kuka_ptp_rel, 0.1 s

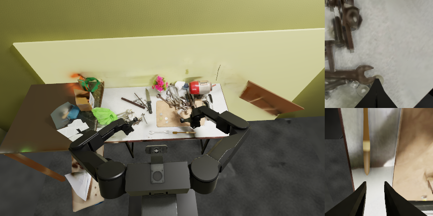R joints -72 45 94 -79 -57 50 60, 445 -263 78, 0 0 -100, 100 -1 0, 25. L joints 52 -44 -77 82 59 -14 -59, 460 222 18, 15 -18 -97, -80 -59 -2, 0. Camera -195 -30 1263, 57 0 -82, -4 -100 -2

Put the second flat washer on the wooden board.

R: GRIP(25.2)
L: PTP_REL {A1 -0.21, A2 -0.07, A3 -0.02, A4 0.62, A5 -0.07, A6 0.54, A7 -0.01}
